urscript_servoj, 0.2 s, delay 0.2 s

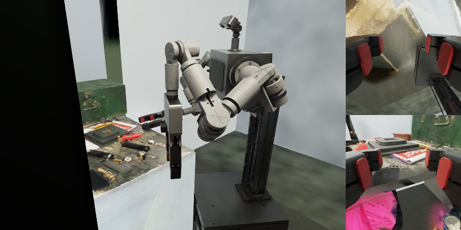R joints -67 45 142 89 -78 -96 -39, 524 -327 35, 97 20 -15, 21 -98 2, 106. L joints -148 -62 126 -112 -73 133 -65, 377 431 149, -1 -1 -100, -2 -100 1, 106. Camera 459 1214 656, -10 -93 -34, -99 10 0
servoj([-1.1775, 0.7812, 2.4839, 1.5528, -1.3545, -1.6738, -0.6771]) # right
rq_move(0) # right
servoj([-2.5852, -1.0781, 2.1928, -1.9562, -1.2695, 2.3251, -1.1308]) # left
rq_move(0) # left

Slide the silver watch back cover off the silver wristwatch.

servoj([-1.1725, 0.7851, 2.4902, 1.5496, -1.3466, -1.6696, -0.6800]) # right
